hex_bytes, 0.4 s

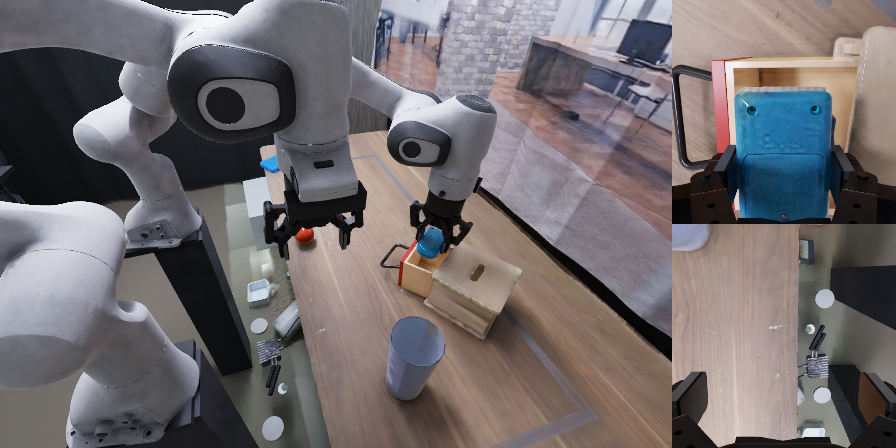R -34 357 348, -3 100 0, -96 -3 -28, 85. L 226 517 526, -2 100 1, 81 2 -58, 48. Camera 658, 0 66 75, 100 0 0

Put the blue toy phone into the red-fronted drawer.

8008008008008008000018027FA803800800800E6F
